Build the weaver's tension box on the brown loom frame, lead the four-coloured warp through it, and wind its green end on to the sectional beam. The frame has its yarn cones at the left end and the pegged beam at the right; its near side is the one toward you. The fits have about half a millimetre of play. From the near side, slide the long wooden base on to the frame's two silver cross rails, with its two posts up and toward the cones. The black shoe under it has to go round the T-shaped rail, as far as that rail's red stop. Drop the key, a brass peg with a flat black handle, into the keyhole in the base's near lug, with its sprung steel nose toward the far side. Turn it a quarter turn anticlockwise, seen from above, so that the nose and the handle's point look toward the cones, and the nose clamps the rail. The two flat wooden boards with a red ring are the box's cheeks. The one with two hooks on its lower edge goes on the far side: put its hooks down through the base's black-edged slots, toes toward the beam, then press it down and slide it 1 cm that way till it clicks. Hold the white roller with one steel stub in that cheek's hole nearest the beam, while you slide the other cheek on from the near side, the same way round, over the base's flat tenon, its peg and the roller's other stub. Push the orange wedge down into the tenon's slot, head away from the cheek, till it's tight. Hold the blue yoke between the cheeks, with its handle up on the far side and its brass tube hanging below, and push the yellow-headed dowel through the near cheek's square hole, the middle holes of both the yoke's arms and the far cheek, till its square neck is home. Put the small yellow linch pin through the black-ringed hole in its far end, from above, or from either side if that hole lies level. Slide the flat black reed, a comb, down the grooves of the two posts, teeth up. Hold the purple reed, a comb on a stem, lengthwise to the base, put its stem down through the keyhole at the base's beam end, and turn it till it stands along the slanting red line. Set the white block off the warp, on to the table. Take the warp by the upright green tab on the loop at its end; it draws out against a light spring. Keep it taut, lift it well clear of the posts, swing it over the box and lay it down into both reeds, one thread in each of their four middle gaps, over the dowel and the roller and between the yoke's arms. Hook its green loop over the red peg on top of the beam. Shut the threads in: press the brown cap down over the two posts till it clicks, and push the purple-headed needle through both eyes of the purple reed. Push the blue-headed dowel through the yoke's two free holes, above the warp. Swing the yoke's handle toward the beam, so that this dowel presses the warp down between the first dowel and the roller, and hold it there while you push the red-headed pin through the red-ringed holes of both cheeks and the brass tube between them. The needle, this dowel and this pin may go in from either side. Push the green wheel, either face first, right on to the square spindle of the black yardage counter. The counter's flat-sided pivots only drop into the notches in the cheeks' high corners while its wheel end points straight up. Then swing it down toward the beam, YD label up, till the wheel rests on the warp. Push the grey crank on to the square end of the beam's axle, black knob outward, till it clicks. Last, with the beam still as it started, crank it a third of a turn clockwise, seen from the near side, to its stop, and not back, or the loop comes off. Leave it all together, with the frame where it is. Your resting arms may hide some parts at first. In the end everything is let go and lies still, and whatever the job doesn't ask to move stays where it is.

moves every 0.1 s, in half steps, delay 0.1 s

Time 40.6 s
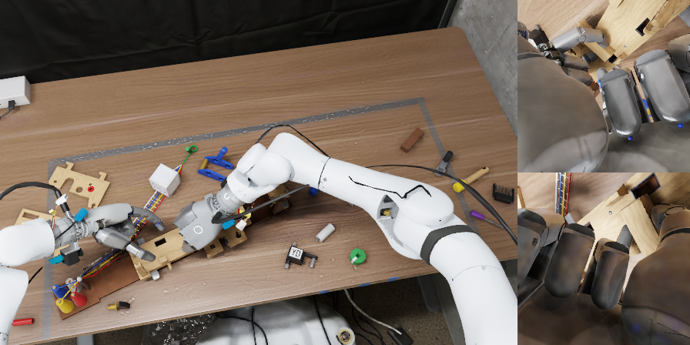C562 R464772354473587541587504548023e566686326 L443750338562566457504551586080e405695240

R496500509
R496500507
R498500508
R499500506
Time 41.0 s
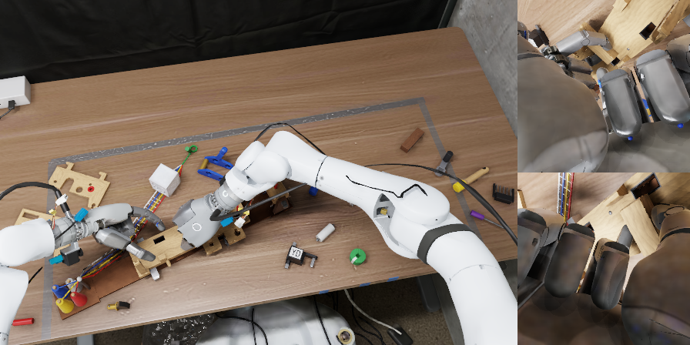C562 R464772355473587541587504548023e565686326 L443750338562566457504551586080e405695240

R499500504
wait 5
R499500504
R499500504
R499498504
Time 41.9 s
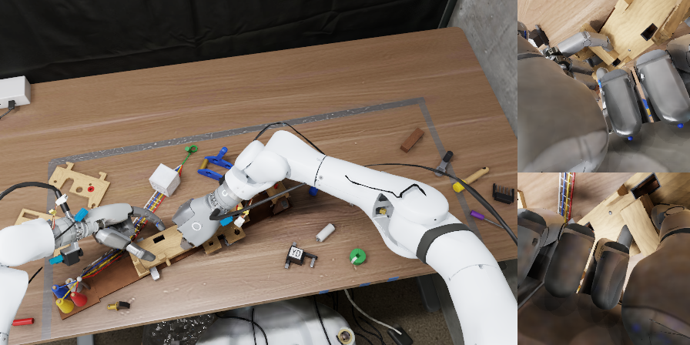C562 R463772355473587541587504548023e564685326 L443750338562566457504551586080e405695240

R499498506
R499498506
R499498506
R499498506
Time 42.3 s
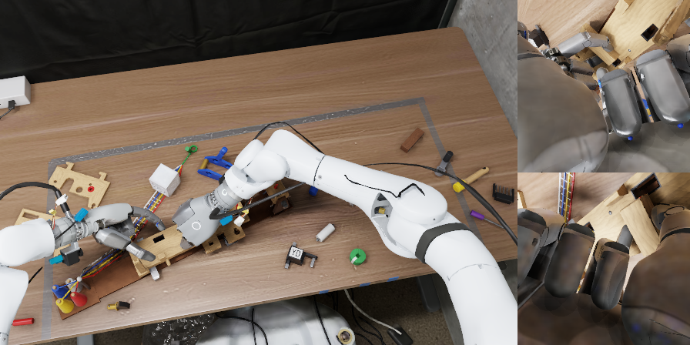C562 R463772355473587541587504548023e564685326 L443750338562566457504551586080e405695240

R499498506
R499498504
R499498504
R499498504
R500500500
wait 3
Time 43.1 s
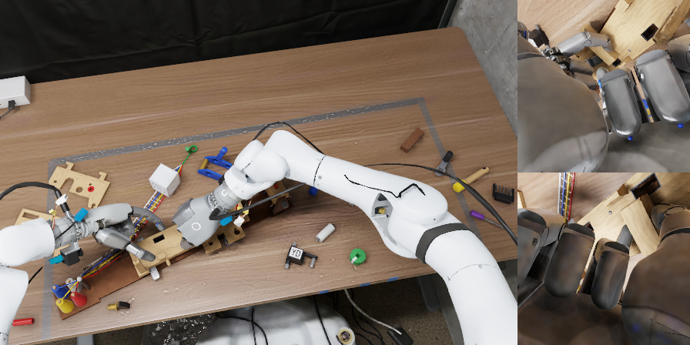C562 R463772355473587541587504549023e564685326 L443750338562566457504551586080e405695240

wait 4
R500500500498500500514
R500500500498500500509
R500500500500500500506
R501502496
